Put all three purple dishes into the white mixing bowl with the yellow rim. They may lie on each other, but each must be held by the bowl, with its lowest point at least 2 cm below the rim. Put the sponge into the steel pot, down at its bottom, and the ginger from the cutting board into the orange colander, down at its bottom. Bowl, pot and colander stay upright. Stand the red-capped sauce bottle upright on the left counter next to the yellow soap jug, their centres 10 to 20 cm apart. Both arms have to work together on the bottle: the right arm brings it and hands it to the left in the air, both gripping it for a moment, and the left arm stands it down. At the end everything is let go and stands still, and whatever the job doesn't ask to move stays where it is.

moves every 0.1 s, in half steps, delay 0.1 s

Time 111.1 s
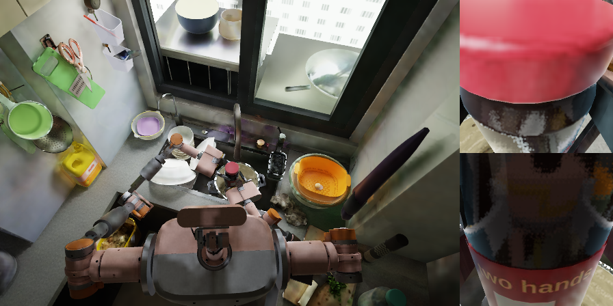C557 R506786404461518590592500540078e606797300 L507777402589532467465499406067e396760359

R505498490
R508496479
R521494454496500500500 L496486502
R531496433494502497500 L492474503
R539524440471502489500 L468458501500498498490e453488507
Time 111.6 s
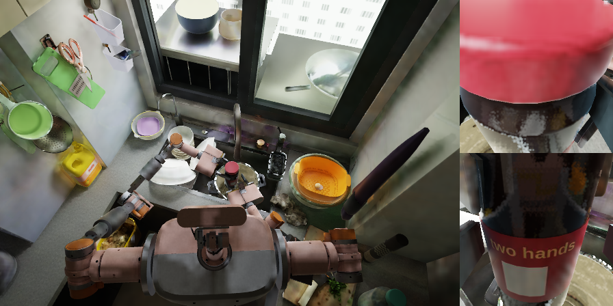C557 R509784398461519590592500539078e608796298 L507775402589532467465500406067e394760359

R539550454450504482500 L446448498500494498490e428494498
R537552474444506482500e458506536 L409464486500486500490
R530554481442504482500e435506545 L380484477502478500490
R529550477439506483500 L364496471502476500490
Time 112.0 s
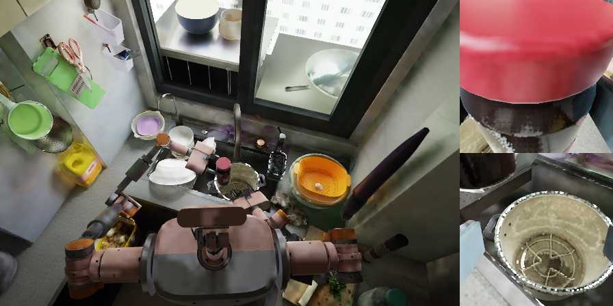C557 R518795388469554578593500537078e605797299 L494766400591531473472500404067e379761356

R528546469441506484500 L367498469502478500490
R520534448442506482500 L366496471500478500490e396534404
R518524430442506480500 L364496473500476500490e405530397
R512510409442504482500 L366494473502476500490
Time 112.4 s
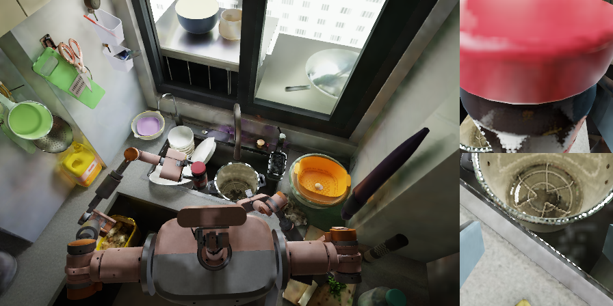C557 R524805379483586548595501532078e589796311 L466765395594531488488500401067e354768338

R512504393442504482500 L366496471500476500490
R509500398448504482500 L366500473500474502490
R508500410453502485500 L366502477500472502490
R503500438467502490500e476490518 L365506479500470500490e443498375
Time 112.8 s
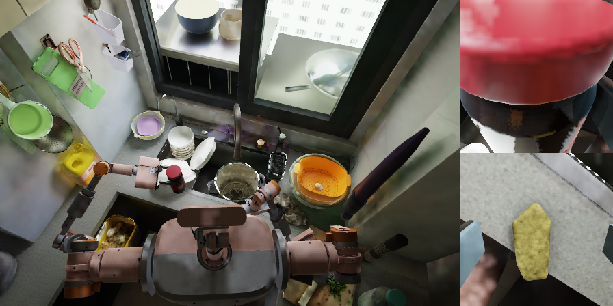C557 R528807358497599511596500529078e574794318 L440764389595531505506500400067e336769316

R500500462481502494500e494494517 L365508481498470500490e461502373
R502500484492498497500 L363512487500468500490
R500500496 L365516487500466500490
L362520491498462502490
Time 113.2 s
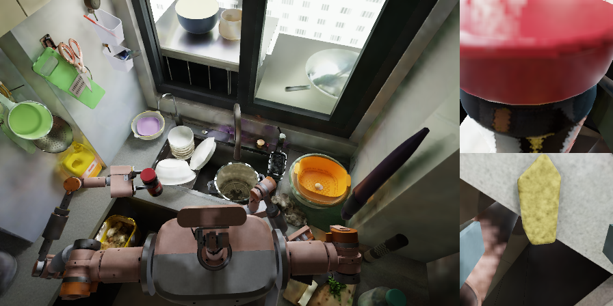C557 R528807351500600498596500528078e572792320 L412765386592530526527500404067e328768291

L364522493498462502490
Re516496518 L364526495500462500490e540530412
Re518496520 L363528497500460500490e552538425
L365528499500458500490
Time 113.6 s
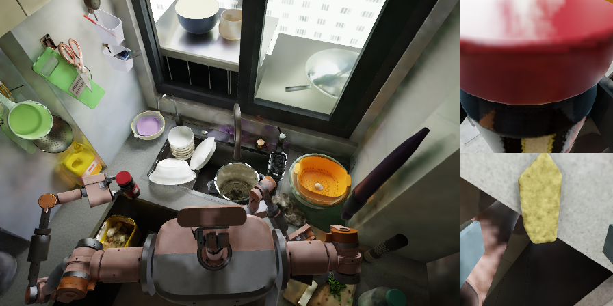C557 R528806351500600498596500528078e573792321 L385769385581532549552500414067e330769271

L363530499498458500490
L363530499498458498490
Re518496520 L363530499500458500490e547528473
Re520494522 L365530499500460500490e546530485
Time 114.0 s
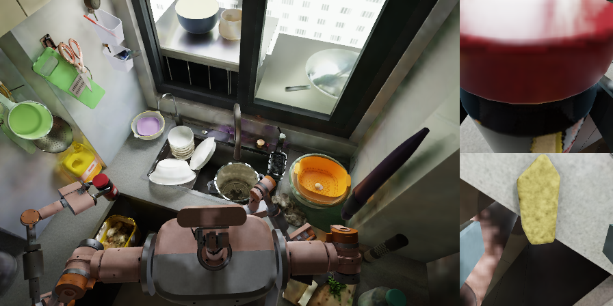C557 R528806351500600498596500528078e574792323 L357775386563532570574500433067e338774260

L367528502500460500490
L383540505500466500490
L397552507500474500490
L424558510500484498490e518520524
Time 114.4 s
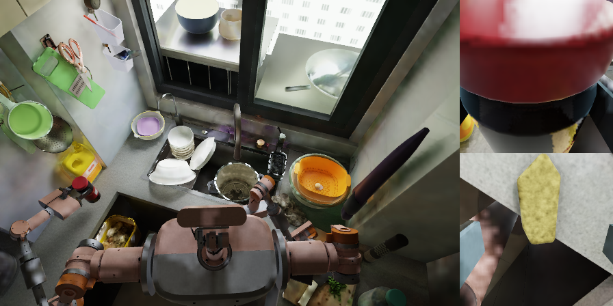C557 R528807351501600498596500528078e576791325 L332783386543532584589500454067e345778259

Re516494518 L444556512500490498490e515520532
Re518494520 L467538510500494498490
L481526506
L492510503
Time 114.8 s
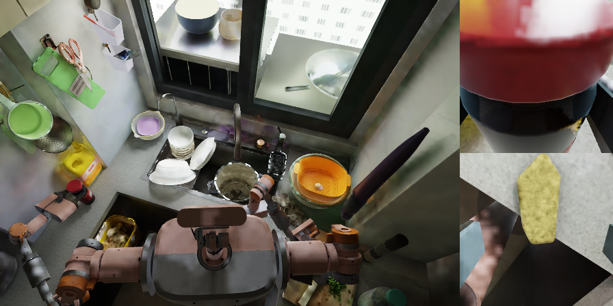C557 R528807351501600498596500528078e577791327 L322793388538531587592500460067e348781263

L498504502
hold
hold
hold
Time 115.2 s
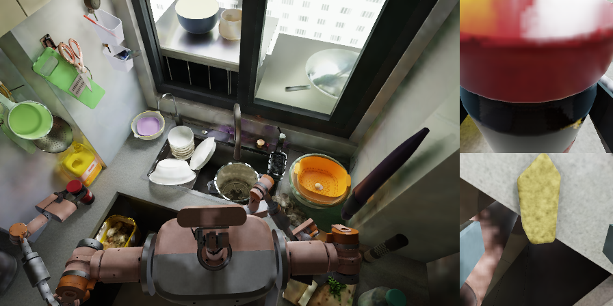C557 R528807351501600498596500528078e578791327 L321793388538531587592499460067e348781263

hold
hold
R500512500500500500490 L500506500
R498522500500500500490 L500514500
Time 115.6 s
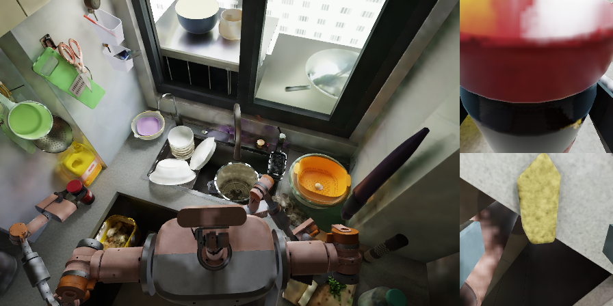C557 R528807352501600498596500528075e578791327 L321794388538531587592499460067e348781263

R498540502500498500500 L500520500
R498556502 L500520500
R500556500498498498500 L500520500
R500550500 L500518500
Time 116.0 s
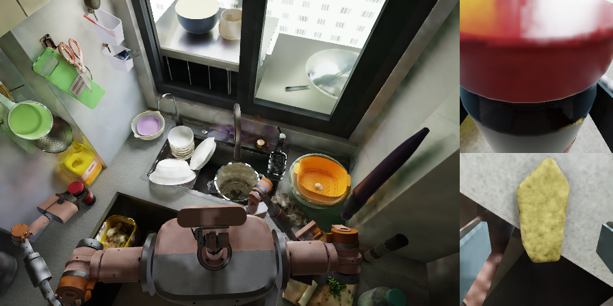C557 R527815352500600499596500529069e582793324 L321797388538531587592500460067e349782264

R500542500 L500510500
R502536498
R502526498e519502494
R502520498e516502498
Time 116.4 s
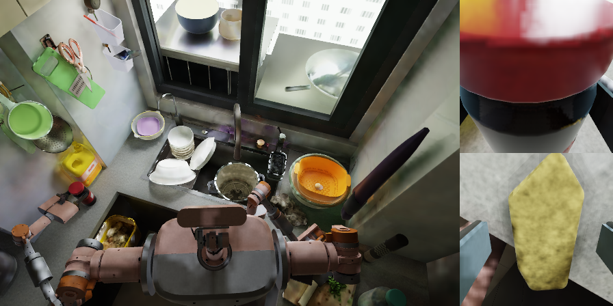C557 R527823353501600498596500529069e585794320 L321798389538531587592500460067e349782264

R502512498
R500504498
hold
hold
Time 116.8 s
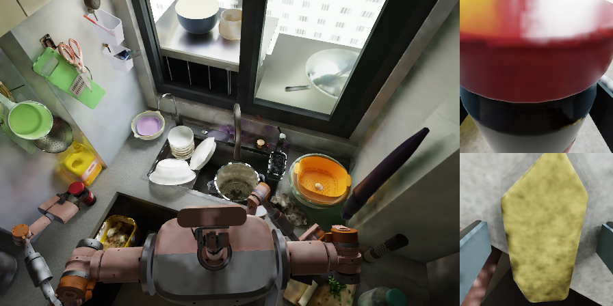C557 R527825353501600498596499530069e587794320 L321798389538531587592500460067e349782264

R500500500500498500460 L500500500500498500514
R500500500500498500460 L500500500500498500512
R500500500500500500477 L500500500500500500505
R500500500500500500492
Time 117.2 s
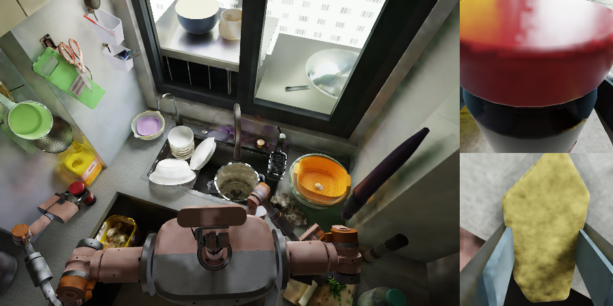C557 R527825352501600498595499530035e587794320 L321798389537531588592500461079e349782264

R500500500500500500492
R500500500500500500492
R500482504 L497498490
R501466506 L492498481
R501440532502492502490 L486496464
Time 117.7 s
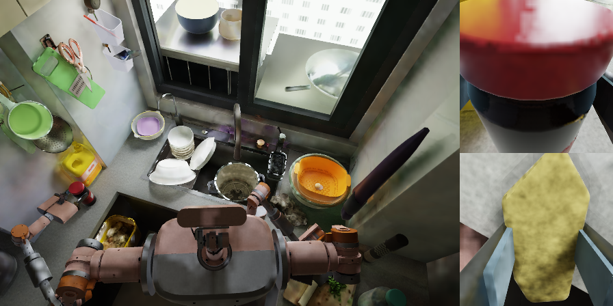C557 R528824352502600497595499530035e586793322 L320797388537531588592500461079e349782263

R500422558502484502490 L481494450
R496448596504470502490 L485488438500496500500
R491484620506460505490 L491482433500490500500
R492500630506458505490 L503474436500486500500
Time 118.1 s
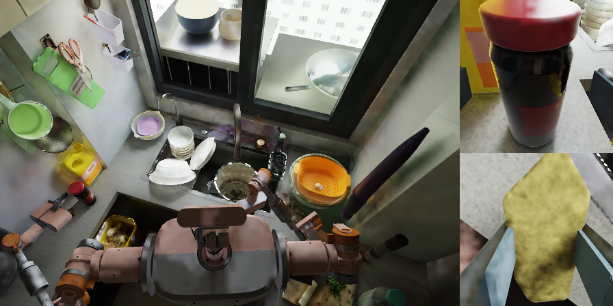C557 R527813366499600499588501547034e584787335 L317795377535531588593501463079e351781257

R494504628506456503490 L510472443500484500500e560512452
R494504628506458503490 L509478459500488502500e547510471
R492504628506458503490 L507486475500492502500
R491524620504462502490 L503494488
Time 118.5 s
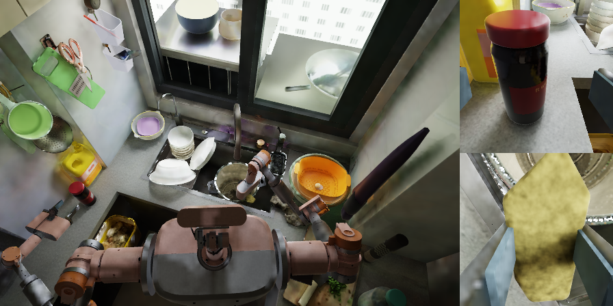C557 R524814392496600502567501574034e587778350 L319791368527531591596501471079e360783248

R490546610504466502490e484470533 L500498496
R490576573502482502490e477496504
R488600541500494500490
R488612521
